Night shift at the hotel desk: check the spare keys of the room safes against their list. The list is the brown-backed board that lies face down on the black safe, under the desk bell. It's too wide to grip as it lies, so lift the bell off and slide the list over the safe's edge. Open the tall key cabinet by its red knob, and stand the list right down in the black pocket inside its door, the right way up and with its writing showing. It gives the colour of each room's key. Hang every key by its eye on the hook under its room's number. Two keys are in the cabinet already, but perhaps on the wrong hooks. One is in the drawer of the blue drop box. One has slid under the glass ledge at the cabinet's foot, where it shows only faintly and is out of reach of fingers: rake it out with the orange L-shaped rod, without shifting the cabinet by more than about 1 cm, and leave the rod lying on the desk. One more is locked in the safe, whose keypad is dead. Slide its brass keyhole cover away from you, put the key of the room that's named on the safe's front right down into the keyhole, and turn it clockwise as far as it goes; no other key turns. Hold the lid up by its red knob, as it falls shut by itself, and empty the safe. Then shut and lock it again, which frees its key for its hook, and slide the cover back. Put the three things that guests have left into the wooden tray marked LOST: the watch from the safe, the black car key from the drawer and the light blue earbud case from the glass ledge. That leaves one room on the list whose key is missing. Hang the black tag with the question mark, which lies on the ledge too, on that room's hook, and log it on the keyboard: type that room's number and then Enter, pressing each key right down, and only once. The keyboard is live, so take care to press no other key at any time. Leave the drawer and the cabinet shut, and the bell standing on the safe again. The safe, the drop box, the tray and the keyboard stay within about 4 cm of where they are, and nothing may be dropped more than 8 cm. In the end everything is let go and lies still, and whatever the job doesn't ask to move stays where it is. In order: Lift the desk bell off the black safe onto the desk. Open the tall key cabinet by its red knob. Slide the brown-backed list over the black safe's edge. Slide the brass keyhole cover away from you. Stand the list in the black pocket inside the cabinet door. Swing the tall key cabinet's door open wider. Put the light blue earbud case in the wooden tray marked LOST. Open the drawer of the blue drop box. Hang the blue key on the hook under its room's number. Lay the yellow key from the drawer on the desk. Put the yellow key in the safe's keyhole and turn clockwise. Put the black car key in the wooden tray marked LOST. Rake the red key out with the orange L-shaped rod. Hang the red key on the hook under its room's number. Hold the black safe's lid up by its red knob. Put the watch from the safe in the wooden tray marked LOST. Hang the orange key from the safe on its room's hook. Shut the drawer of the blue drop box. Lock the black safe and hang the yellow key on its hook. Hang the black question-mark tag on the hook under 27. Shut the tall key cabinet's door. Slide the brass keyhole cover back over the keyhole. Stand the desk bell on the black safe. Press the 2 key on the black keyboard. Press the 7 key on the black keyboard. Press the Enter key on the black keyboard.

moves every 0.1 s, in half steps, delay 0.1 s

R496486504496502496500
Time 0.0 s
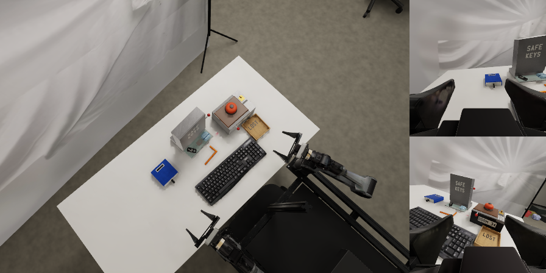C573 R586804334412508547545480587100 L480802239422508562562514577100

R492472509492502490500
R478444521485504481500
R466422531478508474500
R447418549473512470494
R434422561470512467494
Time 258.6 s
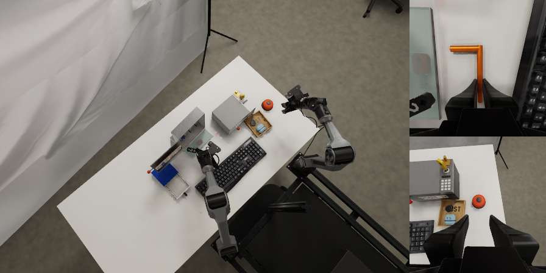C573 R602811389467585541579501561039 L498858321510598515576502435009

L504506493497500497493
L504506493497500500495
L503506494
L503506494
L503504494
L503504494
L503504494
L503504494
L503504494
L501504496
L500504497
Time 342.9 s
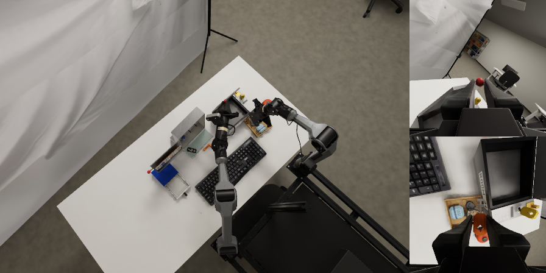C573 R565824375481597518448475582025 L519793383514501599579439490017

R536476520531466472490 L522516488498496509500
R535474521531466472490 L530524479496494513500
R532474521531466472490 L534530474495492514500
R532474521530468473490 L536534473494490516500
R529474521530468473490 L536536473492488517500
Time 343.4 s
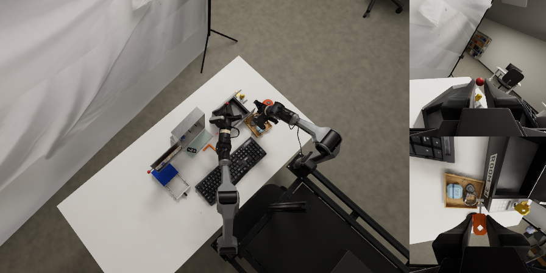C573 R571820378491594533426472561025 L523795380510503599583444493017

R525472523531466474490 L534540471491488519500
R521472524531466474490 L533544473490490517500
R515470525531464474490 L533546473490490517500
R511470524531464474490 L531548474490490517500
R508470524531464474490 L530552476488490519500
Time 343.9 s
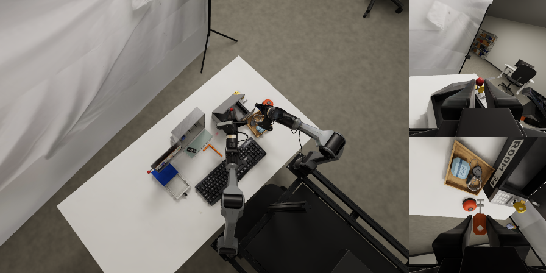C573 R577816381499587548409478536025 L528800374502508600589454502017

R507470522531464474490 L527554476487490518500
R504470520530462476490 L527556476487490518500
R499470518530462476490 L526560478487490518500
R497470516529462475490 L524560479485490516500
R492470515529462475490 L522562479485490516500
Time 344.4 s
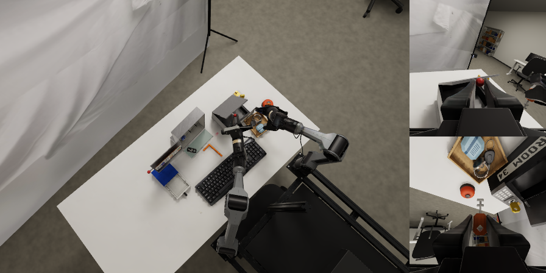C573 R578813384499578563401491509025 L533807369494513599593465511017

R489472512529462475490 L519562482485490516500
R488474510529462475490 L518564484487490518500
R486474506527462476490 L515564487487492518500
R485474505524464476490 L515566487484492518500
R487478505520470481490 L511568488484490518500
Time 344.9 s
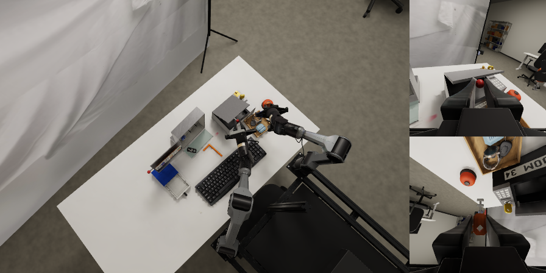C573 R577810384494567574402510483025 L536816365486520597595476518017

R487480505516476485490 L509566490485490516500
R490484505512486492490 L507564493485490516500
R493486505508492497490 L505558494488492516500
R495488506506496500490 L503546497491492516500
R495488506 L500532500494492513500
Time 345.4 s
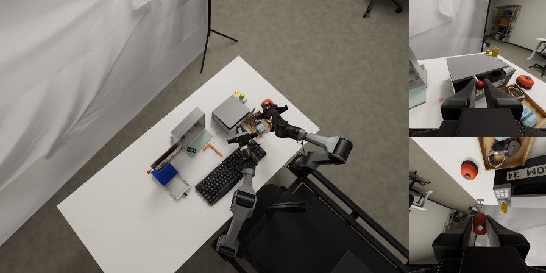C573 R576808384490563577406519472025 L539830362480530593596489525017

R496488504 L497522500495492512500
R496488504 L496518502496492510500
R497490503 L496514502498492509500
R497494503 L496514502498494509500
R497494503 L496510502500494506500
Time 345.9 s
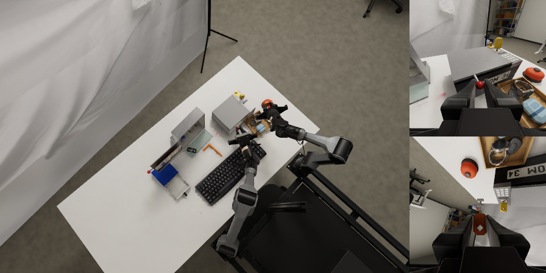C573 R576808385489562578406519472025 L539835362475533591596496528017

R496496502 L496510502499494507500
R497496500 L496514502498494509500
L496508502499494507500
L496504502500496506500
L497506500
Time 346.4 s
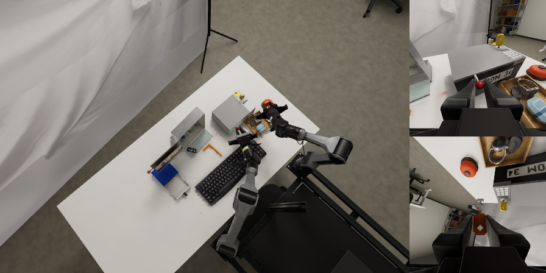C573 R575807385489562578406519472025 L539837362472534590595499530017

L497508500
L497508500
L497508500
L499508501
L499508501
L499508501
L500508500
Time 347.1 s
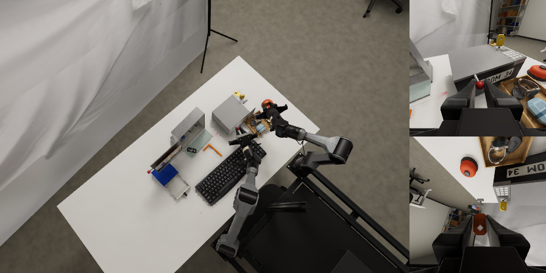C573 R575807385489562578406519472025 L539837362471533590595500531017

L500508500
L500508500
L500506500
L500506500
L500506500
L500506500
L500506500
L500504500
L500504500
L500504500
L500504500
L500504500
L500504500
hold
L500504500
L500504500499500499521
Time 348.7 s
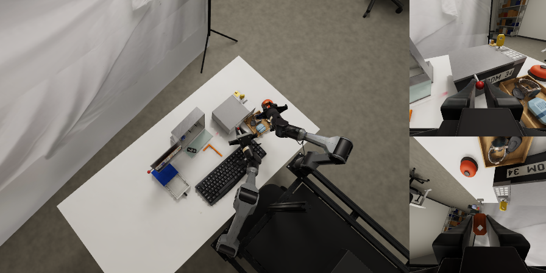C573 R575807385489562578406519472025 L539837362471532590595501531017

L500504500499500499521
L503496500499500499511
L506480500
L506476503
L506476503
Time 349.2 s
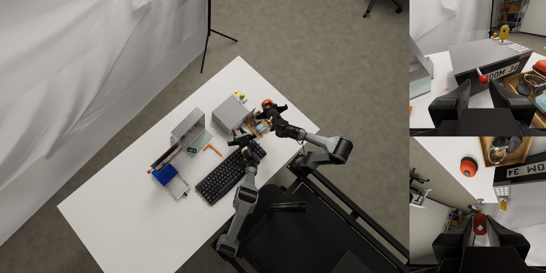C573 R575807385489562578406519472025 L537841362470535589595502531036

L506480503
L507488501
L506496500
hold
L506494481
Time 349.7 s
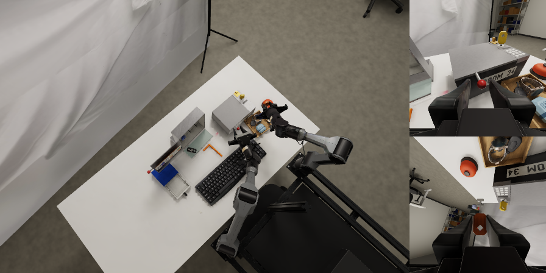C573 R575807385489562578406519472025 L538838362470534589595501531036

L511488464
R484500494501498501490 L486480453500502494500
R467498486500494503490 L458474448497504489500
R447498478502492504490 L432480462494504486500
R435502476500490503490 L414490476489504485500
